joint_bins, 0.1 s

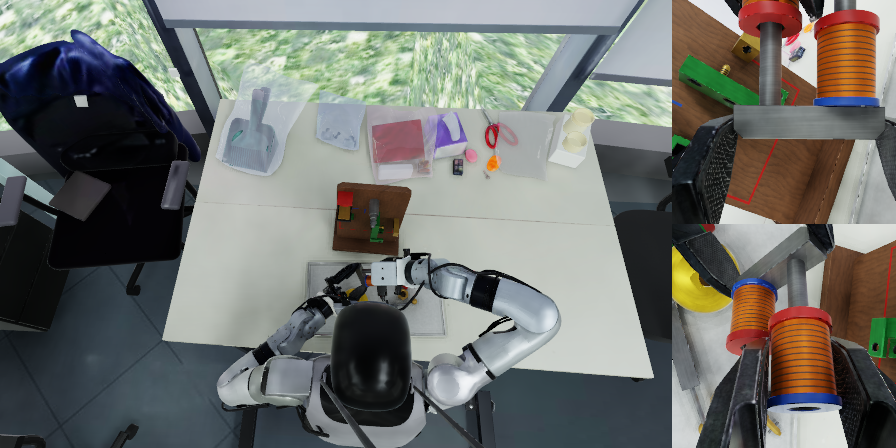R joints -126 -75 107 -36 69 30 21, 249 -41 161, 26 50 -82, 94 7 34, 29. L joints -2 45 -33 -38 26 8 -3, 245 9 125, 69 -72 -8, -47 -36 -81, 64. Camera -33 51 1038, 41 2 -91, 4 -100 -1

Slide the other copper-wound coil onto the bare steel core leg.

128 129 128 127 129 129 127 125 128 128 128 128 128 128 128 151
